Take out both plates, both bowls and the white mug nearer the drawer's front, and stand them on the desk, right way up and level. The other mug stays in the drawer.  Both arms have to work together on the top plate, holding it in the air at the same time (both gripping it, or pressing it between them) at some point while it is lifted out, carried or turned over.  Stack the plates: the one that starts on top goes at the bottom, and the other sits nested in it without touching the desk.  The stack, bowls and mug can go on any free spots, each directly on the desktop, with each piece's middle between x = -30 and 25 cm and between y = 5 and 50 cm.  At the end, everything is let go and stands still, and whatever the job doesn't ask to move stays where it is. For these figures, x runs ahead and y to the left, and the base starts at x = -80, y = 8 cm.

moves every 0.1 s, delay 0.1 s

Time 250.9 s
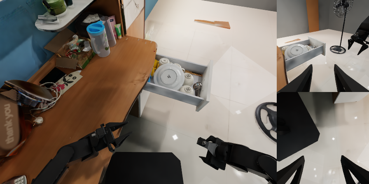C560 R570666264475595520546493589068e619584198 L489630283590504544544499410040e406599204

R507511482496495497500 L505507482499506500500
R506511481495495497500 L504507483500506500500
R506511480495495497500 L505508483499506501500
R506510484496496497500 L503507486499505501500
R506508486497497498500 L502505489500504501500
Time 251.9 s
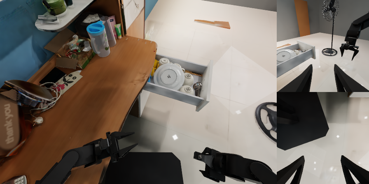C560 R570674253477597508534500594068e619584198 L495630273595498531531500405040e405599205

R506504493498498498500 L499507493499503502500
R506502496 L497505497
R506501497 L497504498
R506501498 L497504499
R506501498 L497504499
R506501498 L497504498
R505501498 L498503499
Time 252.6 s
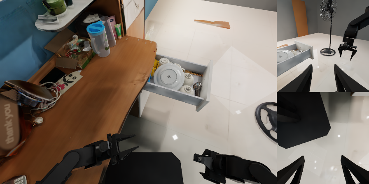C560 R570675251478597506533502594068e620584199 L495631271596498529529500404040e405599205

R503500499
hold
B505498502
B509495505
B513493507
B516490506
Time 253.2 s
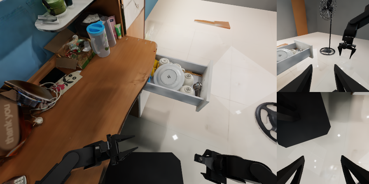C560 R571675251478597505532502595068e620584200 L495632271596499529529499404040e405598205

B517489508
B517489507
B518489508
B518489508
B518489508
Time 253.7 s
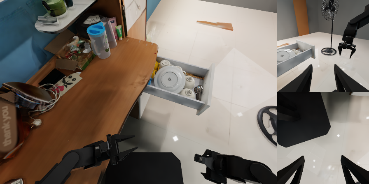C560 R574671247478598505532502595068e623580195 L498628267596499529529499404040e407594201

B517489508
B517489508
B517489508
B517489508
B517489508
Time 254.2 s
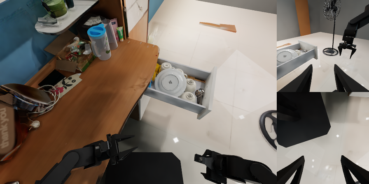C559 R574668251478598505532502595068e623577200 L498624271596499529529500404040e408591205

B517489508
B517489508
B518489508
B518488508
B518488507
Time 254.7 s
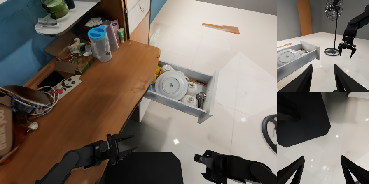C560 R574671249479598505533502594068e623579198 L498627270596499528528500404040e407594205

B517488508
B517489508
B517489508
B517489508
B517489507
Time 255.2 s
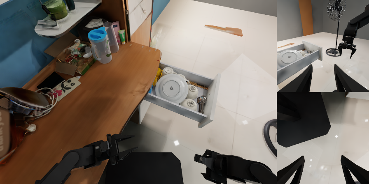C559 R569672249479598506534502594068e617581197 L493629270596499527527500404040e401596206

B517489507
B517489508
B518489508
B518489508
B518489508
